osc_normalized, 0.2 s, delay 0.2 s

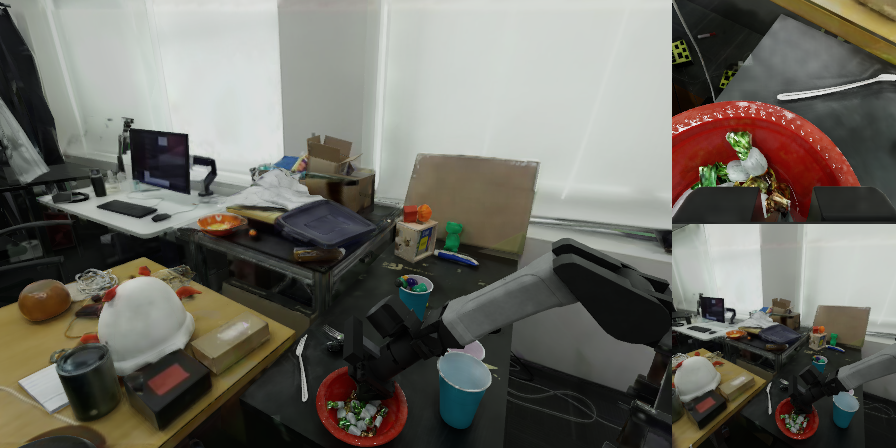R 585 214 15, 53 42 -74, 71 -69 11, 6. Camera 246 589 593, 70 -62 -36, -66 -75 1

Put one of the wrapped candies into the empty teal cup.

[0.021, 0.049, 0.159, 0.010, -0.017, 0.025, 0.95]
